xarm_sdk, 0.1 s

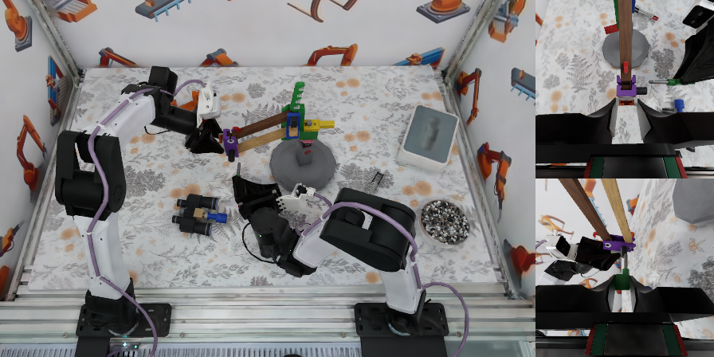R 295 53 105, 97 22 -9, -4 -24 -97, 27. L 407 106 116, 1 -88 -47, -100 -1 0, 36. Camera -177 -3 948, 50 -1 -87, 0 -100 1
right.set_servo_cartesian([294.9, 53.3, 104.8, -95.6, -12.9, -76.1])
right.set_gripper_position(253)
left.set_servo_cartesian([407.3, 105.5, 116.1, -179.7, -61.8, -89.8])
left.set_gripper_position(334)

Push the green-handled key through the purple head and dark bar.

right.set_servo_cartesian([299.5, 61.3, 133.3, -91.5, -6.5, -76.2])
right.set_gripper_position(0)
left.set_servo_cartesian([407.3, 105.5, 116.1, -179.8, -61.7, -89.7])
left.set_gripper_position(0)
